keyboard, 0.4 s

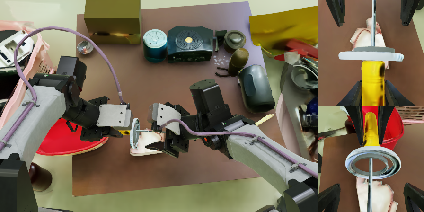R -13 731 249, -84 54 7, 9 1 100, 69. L -98 733 257, 59 80 -6, -8 -1 -100, 22. Camera 852, 0 92 40, 100 -1 0

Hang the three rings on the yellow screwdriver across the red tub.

R> d49 r6 s3 k2 e1 l13 L> x22
